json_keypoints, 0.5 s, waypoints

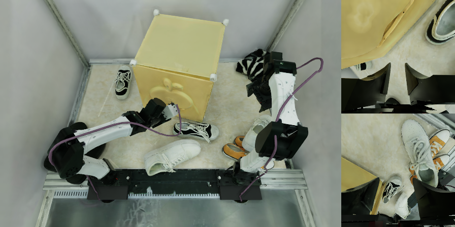R 292 -379 224, 15 -28 -95, -92 -38 -4, 85. L 278 76 130, 63 -32 -71, -76 -45 -48, 32. Camera -172 -5 945, 49 2 -87, 0 -100 -2
{"right": {"points": [273.4, -346.3, 338.1, 340.4, -359.5, 226.4, 243.5, -399.3, 222.1]}, "left": {"points": [201.9, 114.9, 214.4, 257.8, 64.7, 117.2, 297.5, 88.1, 142.1]}}

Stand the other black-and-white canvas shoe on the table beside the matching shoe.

{"right": {"points": [273.7, -346.2, 337.8, 341.0, -359.4, 226.0, 243.2, -399.5, 222.0]}, "left": {"points": [196.1, 3.7, 236.4, 220.8, -24.0, 119.3, 268.0, -25.5, 141.2]}}
